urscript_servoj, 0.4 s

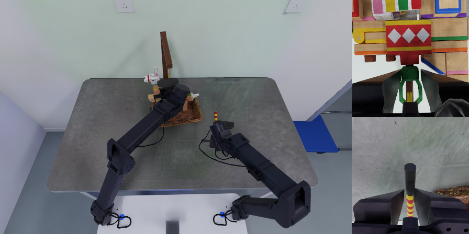R joints 24 77 56 -43 19 26, 306 -228 135, 50 -6 -87, 12 99 0, 14. L joints -42 128 129 -28 -46 -20, 541 1 273, 92 14 -35, -14 99 2, 28. Camera -92 -8 955, 56 -2 -83, -3 -100 1
servoj([0.4113, 1.3356, 0.9748, -0.7570, 0.3318, 0.4535]) # right
rq_move(214) # right
servoj([-0.7276, 2.2406, 2.2508, -0.4855, -0.8039, -0.3519]) # left
rq_move(173) # left

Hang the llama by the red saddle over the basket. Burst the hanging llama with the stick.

rq_move(255) # right
servoj([-0.7223, 2.2344, 2.1859, -0.4068, -0.7948, -0.3424]) # left
rq_move(255) # left
